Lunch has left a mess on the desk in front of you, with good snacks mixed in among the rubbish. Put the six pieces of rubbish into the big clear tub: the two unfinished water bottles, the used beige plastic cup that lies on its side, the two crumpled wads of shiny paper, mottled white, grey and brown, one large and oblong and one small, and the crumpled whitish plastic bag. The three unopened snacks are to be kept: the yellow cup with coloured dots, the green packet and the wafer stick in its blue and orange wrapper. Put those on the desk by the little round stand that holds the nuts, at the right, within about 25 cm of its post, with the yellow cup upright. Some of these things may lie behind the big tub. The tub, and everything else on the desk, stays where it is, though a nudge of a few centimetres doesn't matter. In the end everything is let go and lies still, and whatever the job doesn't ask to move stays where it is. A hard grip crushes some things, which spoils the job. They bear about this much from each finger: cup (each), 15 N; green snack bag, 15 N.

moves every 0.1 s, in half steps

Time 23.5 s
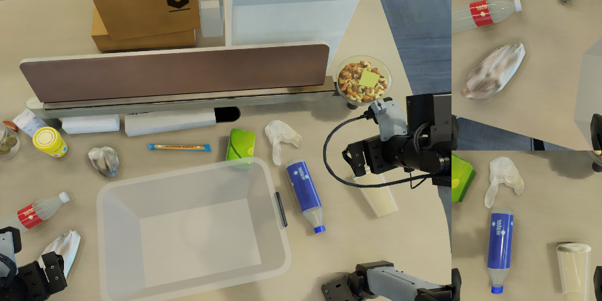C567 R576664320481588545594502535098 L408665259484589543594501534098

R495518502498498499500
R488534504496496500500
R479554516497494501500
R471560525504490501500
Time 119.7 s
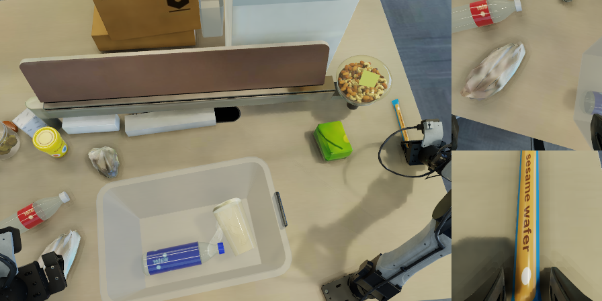C567 R645736356493572569600500510041 L408665259484589543594501534098

R499498502500500500513
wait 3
R501482503503500499500
R504464506505500498500
R504436506506498496500
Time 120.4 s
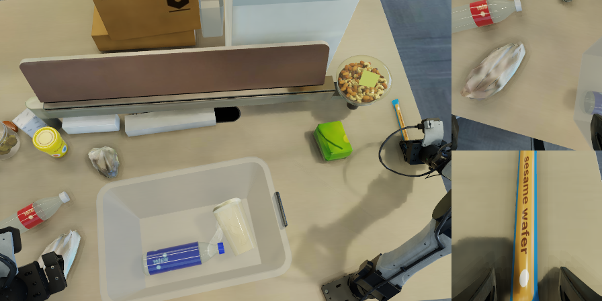C567 R645736356493572569600501510047 L408665259484589543594501534098

R506408507507498494500
R503386497506490490500
R502374488505480482500
R494392470498470482500
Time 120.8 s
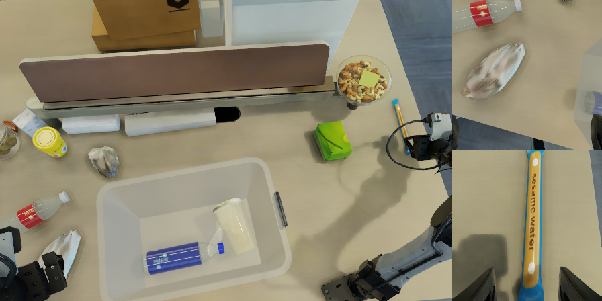C567 R643725354489576564599503514047 L408665259484589543594501534098

R489410457495464481500
R490430458497468486500
R497440464503476486500
R499446474504482489500
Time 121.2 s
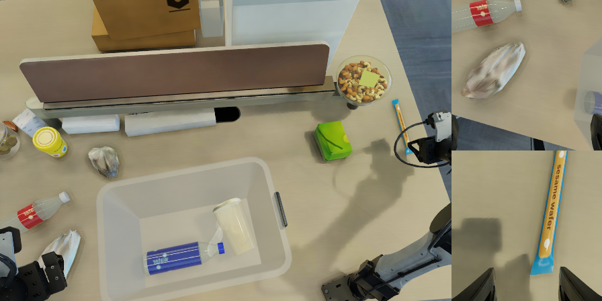C567 R640719348482582555596503527047 L408665259484589543594501534098

R496452477505484493500
R500454483507488494500
R500456483507490494500
R498454482507490494500
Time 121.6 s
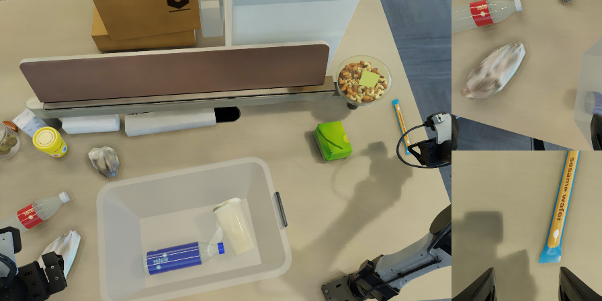C567 R639717345479583551595504532047 L408665259484589543594501534098

R499454485507490494500
R501454485507492494500
R504460489508494495500
R505462491510496495500
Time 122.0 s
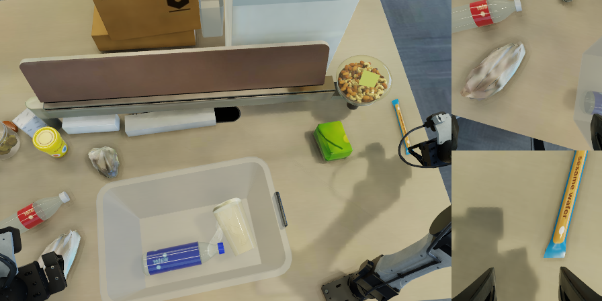C567 R638716344477584549594505535047 L408665259484589543594501534098

R507464494510498495500
R504464495510498495500
R504464495510498495500
R504464495510498495500
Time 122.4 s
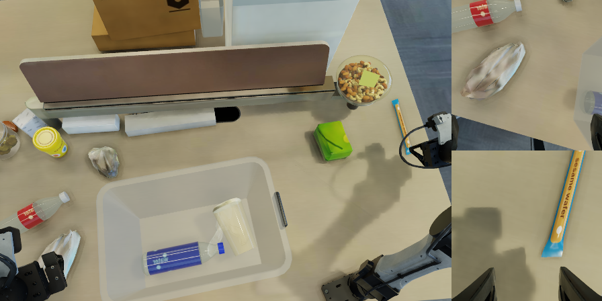C567 R639714343478584550594503535047 L408665259484589543594501534098

R502472494508498497500
R501486498
hold
hold
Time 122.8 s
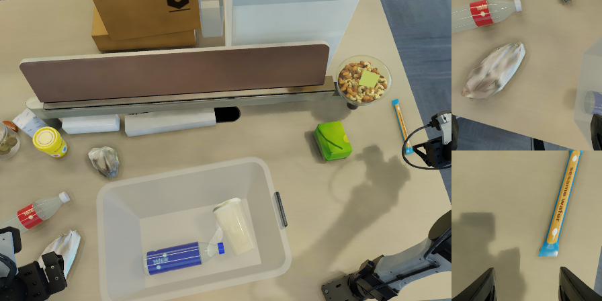C567 R639711343479583552593501536047 L408665259484589543594501534098

hold
hold
L492508503497506501500
L485514507495512502500
L469526518494524504500
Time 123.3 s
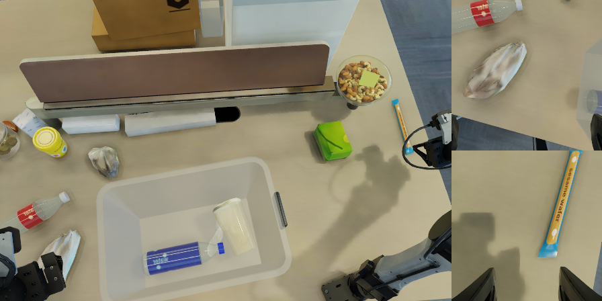C567 R639711343479582553593501536047 L407666260483589542595502532098

L460536527492532505500
L450546536491544507500
L446554539490550509500
L466540528493540506500
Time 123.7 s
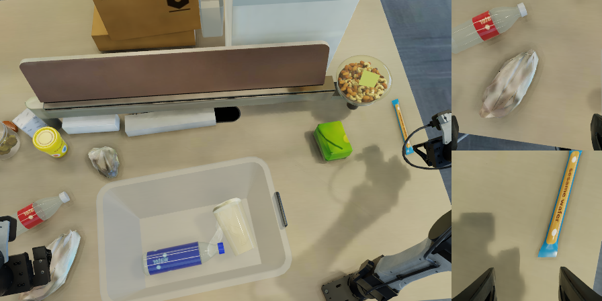C567 R639711343479582553593501536047 L398672265486590541598508516098

L468542528493542506500
L460542532493546508500
L466538528494538504500
L463538531495540507500
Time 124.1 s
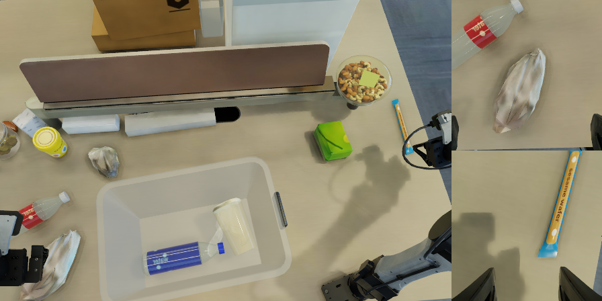C567 R639711343479582553593501536047 L392680269492592537599510497098

L453530538498544510500
L463520531501536509500
L457528535499538508492
L452530537500542511492
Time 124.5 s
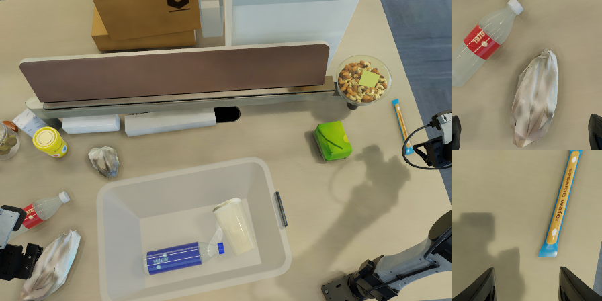C567 R639711343479582553593501536047 L386685274495593536597513479093

L457524533501536509500
L457532533499538508500
L452532537501542509500
L457526533501536509500
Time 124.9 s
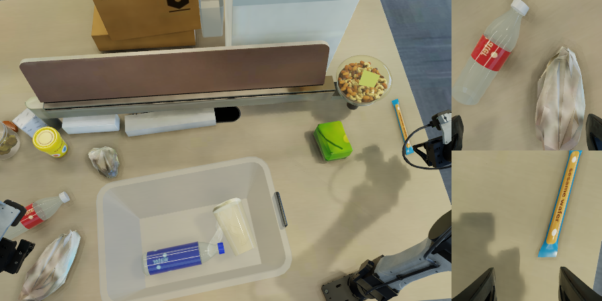C567 R639711343479582553593501536047 L379692278498594533591516462091

L455536534499540508500
L449536538500542511500
L456528532501536509500
L454538530499538508500
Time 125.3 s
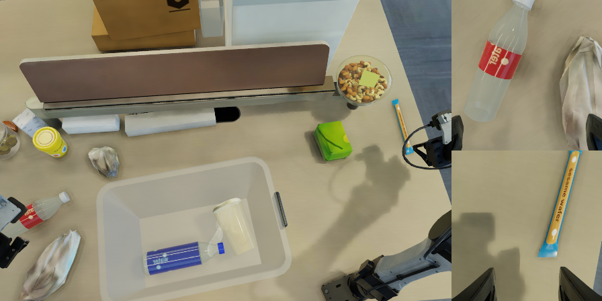C567 R639711343479582553593501536047 L372698283500595531582518446091

L448538536498542510500
L460530527500534506500
L461540524498538506500
L459536523497538507500
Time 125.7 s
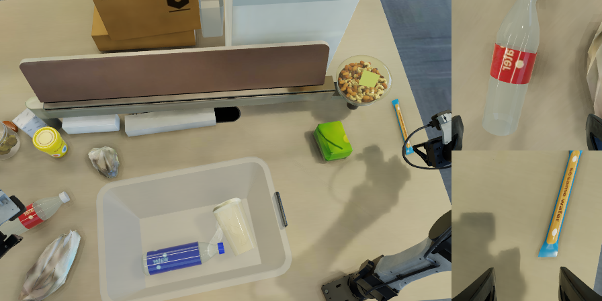C567 R639711343479582552593501536047 L365704288501596529570520432091

L461532524497534507500
L472538517497528503500
L480536512499522504500
L484534509499516504500
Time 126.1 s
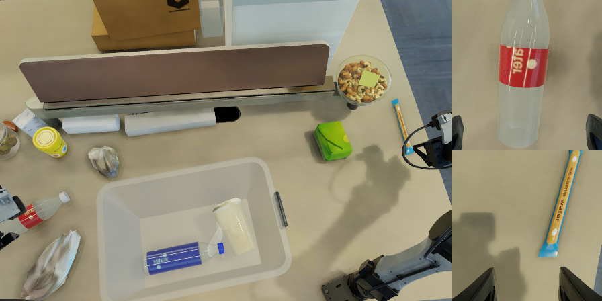C567 R639711343479582552593501536047 L361709291503596527560520422091

L486530508497512501500
L486532508497510501500
L486532508497508501500
L487526506497508501500
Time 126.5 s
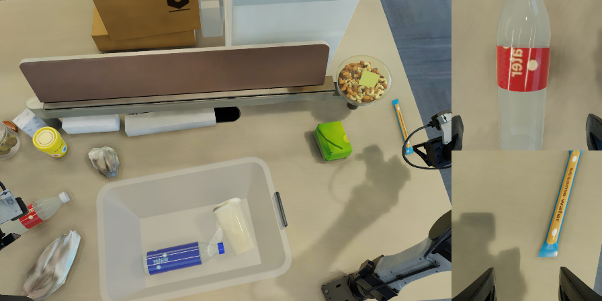C567 R639711343479582552593501536047 L360713292503596526556520420091

L486524508499508502500
L486524509499508502500
L488520508499506502500
L489514506
